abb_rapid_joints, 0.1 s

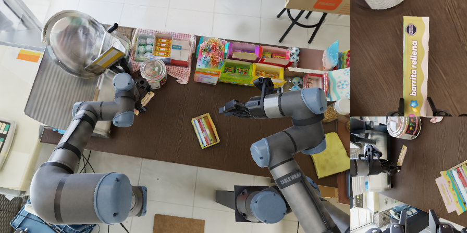R joints -66 -63 -126 -54 127 40, 339 -158 342, 9 70 -71, -8 -70 -71, 33. L joints -88 -94 -126 -51 89 37, 432 215 67, -1 -2 -100, -57 -82 3, 31. Camera 66 6 1203, 28 2 -96, 3 -100 -1
T_ROB_R: MoveAbsJ [-66.2,-63.2,-125.7,-53.8,127.2,39.9], vmax, fine, tool0;
T_ROB_R: g_MoveTo 32.6;
T_ROB_L: MoveAbsJ [-87.7,-94.1,-126.0,-50.9,88.7,36.5], vmax, fine, tool0;
T_ROB_L: g_MoveTo 31.4;

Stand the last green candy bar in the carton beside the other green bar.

T_ROB_R: g_MoveTo 32.0;
T_ROB_L: MoveAbsJ [-90.7,-87.9,-121.9,-63.4,81.0,29.2], vmax, fine, tool0;
T_ROB_L: g_MoveTo 0.0;
